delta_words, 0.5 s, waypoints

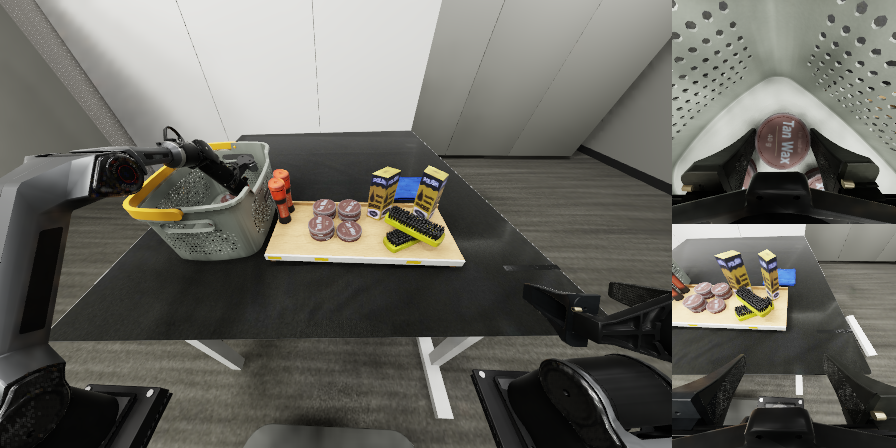R 309 237 124, -1 63 78, 100 -1 2, 106. L -298 415 575, 31 89 32, 74 -2 -67, 71. Camera 439, -1 68 73, 100 1 0

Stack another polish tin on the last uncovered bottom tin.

R right 0 L right 3 up 136 tipaway 9 tipright 8 close 40
